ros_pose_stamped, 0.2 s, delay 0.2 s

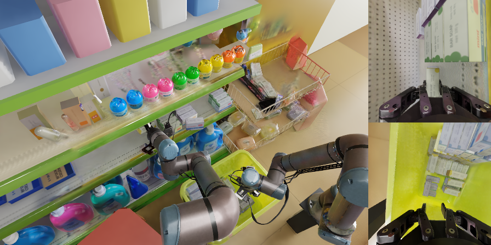R 294 -81 307, 2 -25 -97, 98 22 -4, 45. L 789 258 590, 86 -2 -52, -52 2 -86, 35. Camera 111 465 1584, 49 -32 -81, -54 -84 0
right_pose: {position: {x: 0.2941, y: -0.0815, z: 0.3072}, orientation: {x: 0.618, y: 0.776, z: -0.092, w: 0.085}}
right_gripper: {position: 0.0455}
left_pose: {position: {x: 0.7886, y: 0.2579, z: 0.5895}, orientation: {x: -0.607, y: 0.625, z: -0.349, w: 0.345}}
left_gripper: {position: 0.0346}

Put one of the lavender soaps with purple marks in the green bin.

right_pose: {position: {x: 0.3642, y: -0.0710, z: 0.4315}, orientation: {x: 0.365, y: 0.918, z: -0.026, w: 0.153}}
right_gripper: {position: 0.0457}
left_pose: {position: {x: 0.6893, y: 0.2580, z: 0.6247}, orientation: {x: -0.607, y: 0.624, z: -0.349, w: 0.345}}
left_gripper: {position: 0.0001}
